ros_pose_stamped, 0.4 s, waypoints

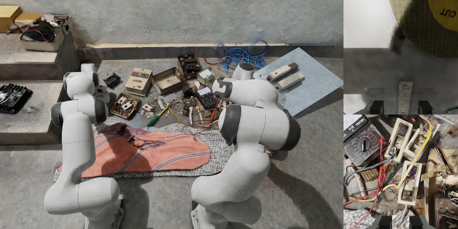R 539 -387 210, 0 0 -100, -18 -98 0, 17. L 620 443 24, -50 -3 -86, 5 -100 0, 36. Camera -179 -43 1141, 56 -1 -83, 2 -100 3
right_pose: {position: {x: 0.5394, y: -0.3872, z: 0.2098}, orientation: {x: -0.996, y: 0.090, z: 0.001, w: 0.001}}
right_gripper: {position: 0.0170}
left_pose: {position: {x: 0.6198, y: 0.4427, z: 0.0241}, orientation: {x: 0.965, y: 0.025, z: -0.261, w: 0.007}}
left_gripper: {position: 0.0357}

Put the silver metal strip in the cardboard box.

right_pose: {position: {x: 0.5419, y: -0.3869, z: 0.2080}, orientation: {x: -0.996, y: 0.090, z: 0.002, w: 0.001}}
right_gripper: {position: 0.0186}
left_pose: {position: {x: 0.6176, y: 0.4377, z: 0.0141}, orientation: {x: 0.965, y: 0.026, z: -0.259, w: 0.016}}
left_gripper: {position: 0.0364}
